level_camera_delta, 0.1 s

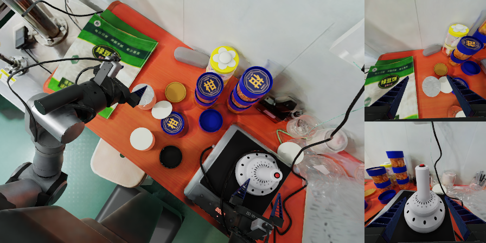R 265 731 -84, 44 11 89, 90 -1 -44, 103. L -160 668 273, 52 59 62, 76 2 -65, 103. Camera 885, 0 98 18, 100 0 0

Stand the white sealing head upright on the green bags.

R501504512501500500500
